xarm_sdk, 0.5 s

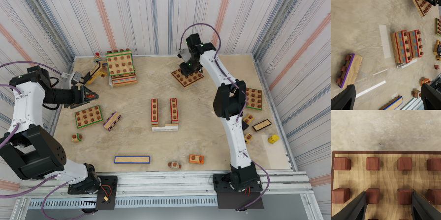R 555 -121 85, 35 21 -91, 53 -85 1, 45. L 302 295 217, 34 -66 -67, -15 -74 65, 69. Camera -113 -6 845, 49 0 -87, -2 -100 -1
right.set_servo_cartesian([554.6, -121.1, 85.4, 179.6, -24.0, 31.8])
right.set_gripper_position(421)
left.set_servo_cartesian([302.5, 295.4, 216.8, 135.8, -20.4, 7.2])
left.set_gripper_position(649)

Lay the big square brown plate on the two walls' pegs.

right.set_servo_cartesian([488.0, -69.8, 130.0, 181.1, -27.0, 60.3])
right.set_gripper_position(0)
left.set_servo_cartesian([302.4, 295.3, 216.7, 135.7, -20.3, 7.2])
left.set_gripper_position(653)
